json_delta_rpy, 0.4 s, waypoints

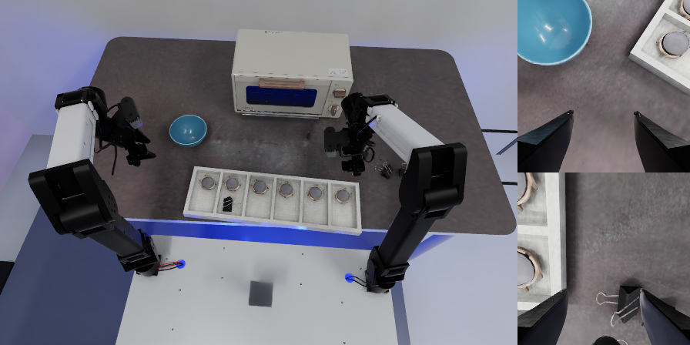R 324 -233 69, 1 -1 -100, 100 1 1, 58. L 283 333 139, 24 -41 -88, -87 -49 -1, 49. Camera -175 11 857, 49 2 -87, 6 -100 2

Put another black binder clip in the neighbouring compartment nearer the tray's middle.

{"right": {"position": {"x": 56.8, "y": -141.1, "z": 0.4}, "rotation": {"roll": 0.7, "pitch": -0.2, "yaw": 0.7}, "grip": 0.67}, "left": {"position": {"x": -0.1, "y": 0.0, "z": -0.2}, "grip": 0.57}}
